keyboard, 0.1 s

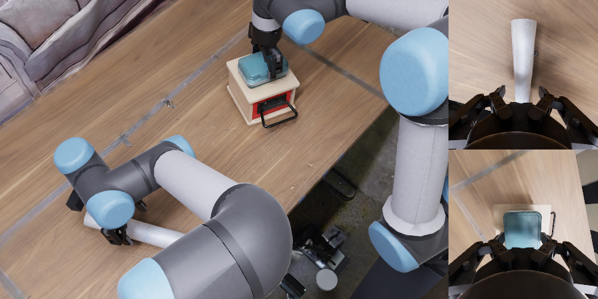R 104 1038 907, 1 100 -1, 41 -1 -91, 85. L -205 1125 495, 28 96 -8, 29 0 96, 78. Camera 1183, 0 85 53, 100 0 0

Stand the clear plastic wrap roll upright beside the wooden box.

R> d6 r12 w4 L> f6
